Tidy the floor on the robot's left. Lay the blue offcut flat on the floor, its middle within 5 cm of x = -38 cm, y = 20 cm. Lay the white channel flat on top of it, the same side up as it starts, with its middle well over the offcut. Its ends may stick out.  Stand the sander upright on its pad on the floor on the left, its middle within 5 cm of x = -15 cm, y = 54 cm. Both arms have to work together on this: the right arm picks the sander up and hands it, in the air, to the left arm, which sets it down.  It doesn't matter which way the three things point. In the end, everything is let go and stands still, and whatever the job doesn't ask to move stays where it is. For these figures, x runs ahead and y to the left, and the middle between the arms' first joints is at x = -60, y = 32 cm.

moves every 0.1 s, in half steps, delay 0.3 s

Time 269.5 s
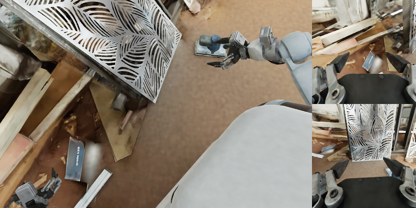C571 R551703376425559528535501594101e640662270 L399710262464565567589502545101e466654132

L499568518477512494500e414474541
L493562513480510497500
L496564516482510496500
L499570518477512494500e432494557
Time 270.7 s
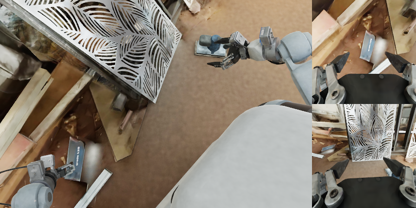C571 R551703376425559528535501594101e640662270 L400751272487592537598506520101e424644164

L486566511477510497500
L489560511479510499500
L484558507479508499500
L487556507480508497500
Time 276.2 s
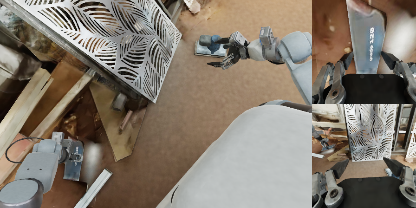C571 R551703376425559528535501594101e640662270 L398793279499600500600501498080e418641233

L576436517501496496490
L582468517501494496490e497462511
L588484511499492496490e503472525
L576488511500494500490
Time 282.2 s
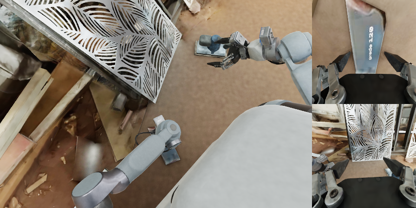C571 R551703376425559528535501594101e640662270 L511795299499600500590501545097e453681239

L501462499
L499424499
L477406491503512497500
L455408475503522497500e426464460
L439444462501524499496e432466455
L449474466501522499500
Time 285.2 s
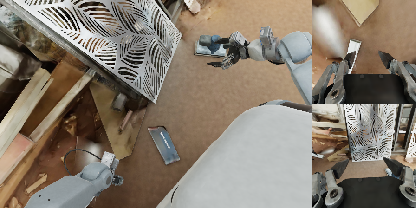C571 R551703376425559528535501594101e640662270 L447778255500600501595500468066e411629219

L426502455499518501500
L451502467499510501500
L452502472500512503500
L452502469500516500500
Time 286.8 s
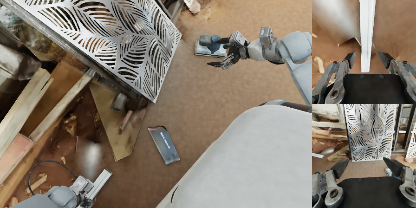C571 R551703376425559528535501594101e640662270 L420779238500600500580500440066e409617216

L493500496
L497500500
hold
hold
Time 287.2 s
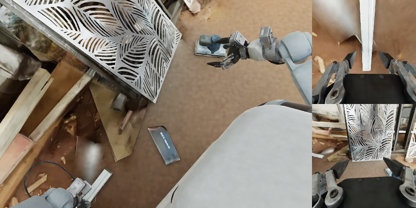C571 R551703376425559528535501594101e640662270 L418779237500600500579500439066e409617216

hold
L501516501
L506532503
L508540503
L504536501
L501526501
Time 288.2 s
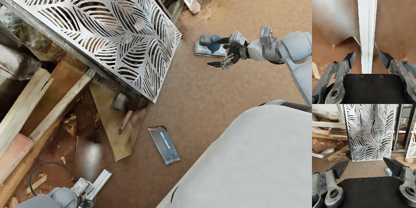C571 R551703376425559528535501594101e640662270 L419788237500600500579500439066e410624218

L501514501e501516493
L501514501e501516493
L500514497
L499508499500500500460
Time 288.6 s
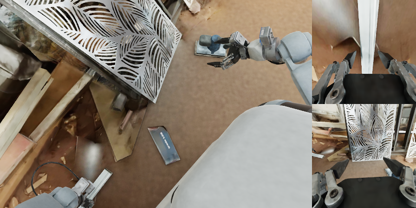C571 R551703376425559528535501594101e640662270 L419791237500600500579500439066e410627219

L501504501500500500460
L503502503500500500460
L501502504500500500460
L501500504500500500460
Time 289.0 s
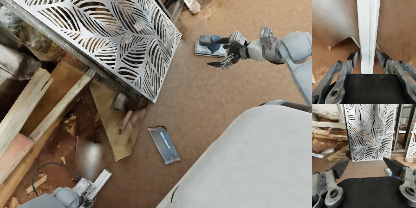C571 R551703376425559528535501594101e640662270 L419793237500600500579500439042e410629218

L503500503500500500460
L503502503
L501502504
L501500504
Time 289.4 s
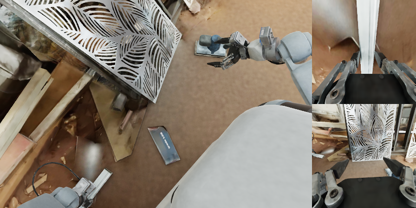C571 R551703376425559528535501594101e640662270 L419793237500600500579500439042e410627218

L503500503
L503502503
L501502504
L501500504
L503500503
L504466504
L506432506
L525414523501494501490
L551414537500488500490
L574446545501482496490e496478479
L568476548503478497490e499510484
L569492541501476499490
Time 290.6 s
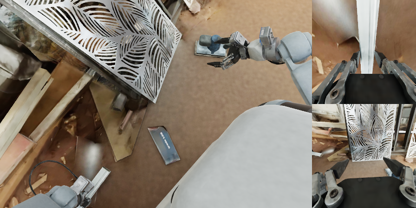C571 R551703376425559528535501594101e640662270 L422780238499600499581501442042e409620215

L545494525501488499490
L547498527501488499490
L552500533500478500490e507518533
L572500544500478497490e508522545
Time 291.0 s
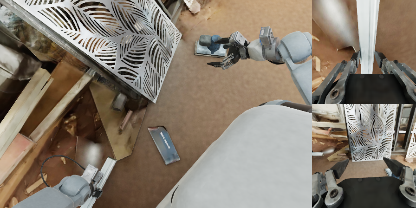C571 R551703376425559528535501594101e640662270 L435775248500600500589500455042e409620215

L544498530501490499490
L542500525501488499490
L554500531500478500490e510520535
L572500544500476497490e514524548
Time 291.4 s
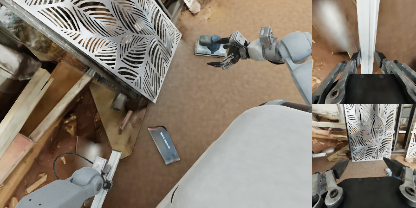C571 R551703376425559528535501594101e640662270 L444775254500600500595501468042e410623220

L544498530501488499490
L540500525501488499490
L552500533500480500490e514524534
L571500545501476499490e518530544
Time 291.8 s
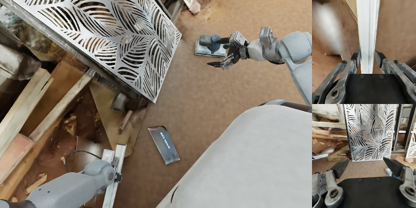C571 R551703376425559528535501594101e640662270 L454775260500600500598500482042e412628226

L541500530501488499490
L540502525501488499490
L547500535500478500490
L569500547500476497490
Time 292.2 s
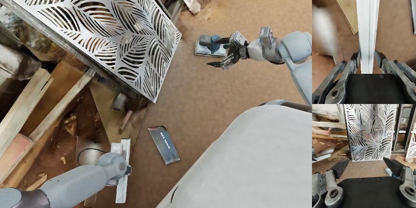C571 R551703376425559528535501594101e640662270 L464775266500600500600500495042e415633232

L541500530501486499490
L540500528500486500490
L549500533499478501490
L569500547503478497490e527556513
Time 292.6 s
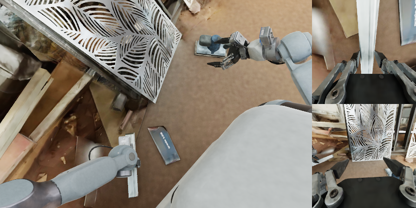C571 R551703376425559528535501594101e640662270 L473775273500600500600500510042e418639236

L540500528501486499490e514542494
L540502525500484500490
L551500537500478500490
L571498545503476497490e537558511
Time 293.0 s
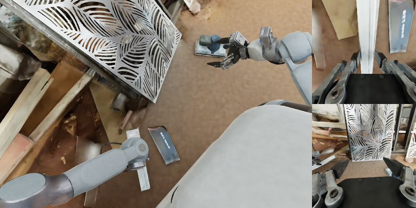C571 R551703376425559528535501594101e640662270 L481775279500600500598500522042e422645239

L540500528501486499490e523546494
L541502524500490497490
L549502535500488500490
L568500545501486499490e551556517
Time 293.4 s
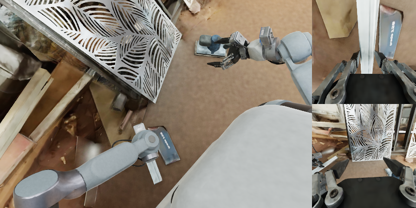C571 R551703376425559528535501594101e640662270 L492775286500600500593500537042e428655241

L544500527500492500490e534548497
L538516521
L542530531
L548530534e552546510
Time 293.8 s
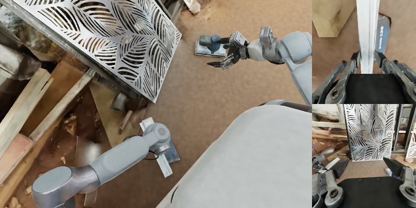C571 R551703376425559528535501594101e640662270 L501776292500600500590500544042e436663244

L531522523e540542494
L518526507
L510530507
L507528504
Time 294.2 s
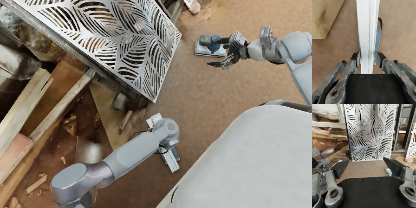C571 R551703376425559528535501594101e640662270 L509781297499600500590501544042e443670246

L506522503e521528482
L507518504e520530477
L508512500
L503510500
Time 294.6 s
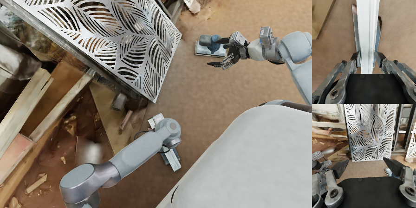C571 R551703376425559528535501594101e640662270 L510786299499600500590501543042e447674245

L504510504
L504514501e514520483
L503514500e516522479
L504508496499498499523
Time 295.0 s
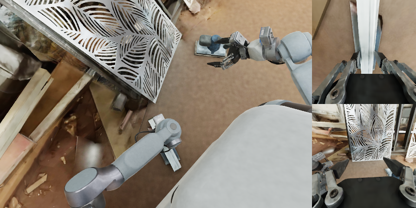C571 R551703376425559528535501594101e640662270 L510789299499600500590501544042e450678242

L501502501499500499523
L500498503501500499521
L501498501501500499507
hold
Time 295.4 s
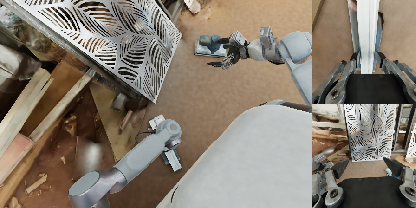C571 R551703376425559528535501594101e640662270 L511791298500600500590501544058e451680240

hold
hold
hold
hold
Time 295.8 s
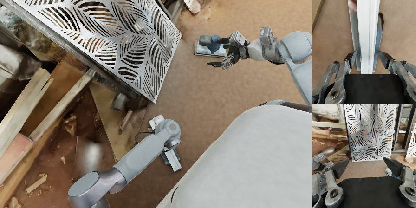C571 R551703376425559528535501594101e640662271 L511791299500600500590500544064e451680240

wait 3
R510520521499500496500 L500482500
R518540541499498490500 L500464500
R520540542499498490500 L500462503
R520540542499500490500 L496460501e489500486
R521546547497500489500 L492456497e484498482
R523550551497498489500e508482562 L493452496503500500500
R518534535499498493500e508484542 L499466499
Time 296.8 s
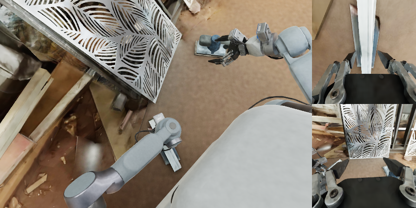C571 R555711383429565527534499594101e641660279 L510784299500600500590500544064e448678239

R520536534497500492500 L490468499507506501500
R520544542499500490500 L483464494511510503500
R524548552499498487500 L479458493513510504500
R518534535497500492500 L490470496508506503500
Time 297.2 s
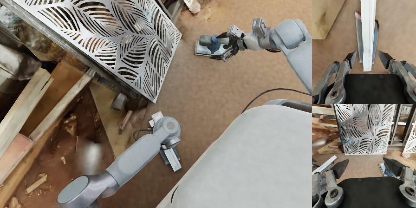C571 R559719391433570525533499594101e642658289 L509776298500600503591499542064e444677236

R518534535497498486500 L483468494511508503500
R521546541496496476500 L470460490516512504500
R518536541497496477500 L472464489513510504500e460468480
R518538541496496476500 L476462490511510503494e460466480
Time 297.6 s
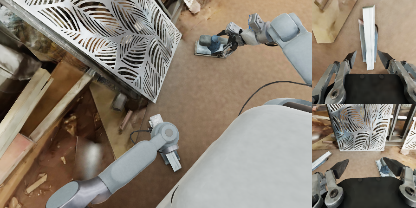C571 R563727399439576523531497595101e641656300 L505769297498599511593498536064e438673232

R525548545494496472500 L467456490516514504494
R521536541496498476500 L470466490513510504495
R523540540496498476500e479464569 L476464487511510503500
R523546545494496472500e467460583 L467458487516514504500
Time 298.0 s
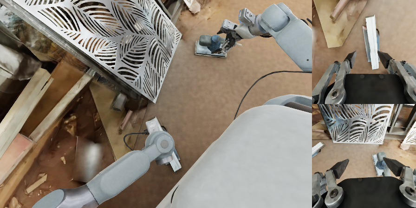C571 R566735409453586518527494596101e638651314 L497761296496597522596498529060e430667226

R523536540496496476500 L469466489513510504500
R524538541497498475500 L475466486513510501494
R527546544496496470500 L467458487517514503494
R517532540494496477500 L469466486513510504500
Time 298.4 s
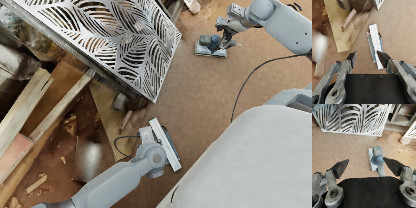C571 R570742416467593515524493597101e633645327 L491754294495595530597498522058e424661219

R517530540496498479500 L477468489510510504500
R518534538496498479500 L476470490511510503500
R511532531496500482500 L473472490510508501500
R508522525499500487500 L484480490507506501500
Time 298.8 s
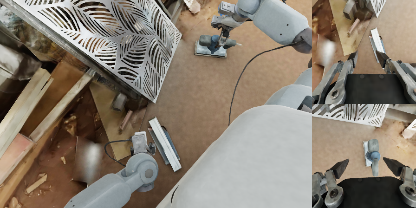C571 R576751425487598511519491598101e622647338 L485746292496591541599499513053e418653209

R506518520497500489500 L489484494506504503500
R508516517497500489500 L492490494
R504514516499500493500 L492492497503502500500
R506512511499498493500 L493492499504504501500e499496479
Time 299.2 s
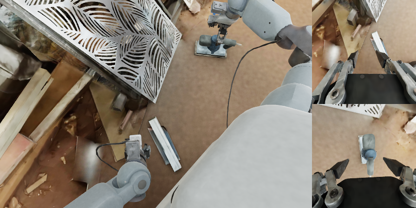C571 R578756430498600509517491598101e613651344 L481742290496588547600500509053e415648202

R506510508 L493494496e501500482
R501508507499500496500 L497496494
R506508506 L497496497503502500500
R501510507499500496500 L497496497
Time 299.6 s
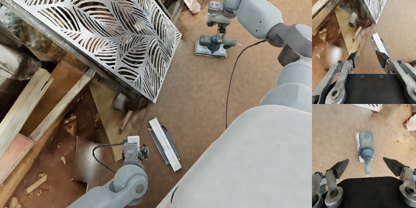C571 R579758433503600509515491598101e607653346 L479740290496587548600500507053e414646199

R504510507497498494500 L496498496
R500506503
R500502500
hold
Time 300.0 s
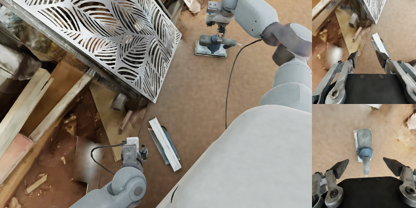C571 R580760434506600508514492599101e604654348 L478739290497587550600500506053e414646197

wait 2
Re508474511
Re510446524
R513496504e507434530
R516496504e499434530
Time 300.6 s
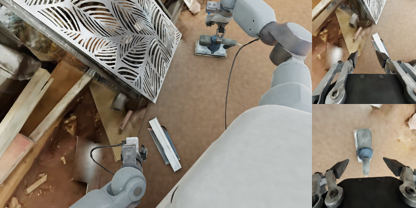C571 R578761434505600506515493599101e602651350 L478739290497587550600500506053e414646197

R514498503e490436530
R514498503e482436530
R514498503e476442527
R513496504
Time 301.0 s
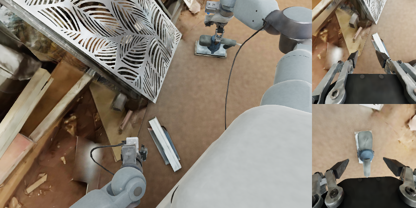C571 R578761434505600507515493599101e602641355 L478739290497587550600500506053e414646197

R510498504
hold
hold
hold
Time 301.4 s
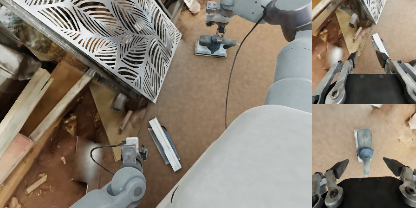C571 R580760434507600507514492599101e598633359 L478739290497587550600500506053e414646196

hold
R499508501
R497516500
R500516497
R501516499
R503518500499500501500
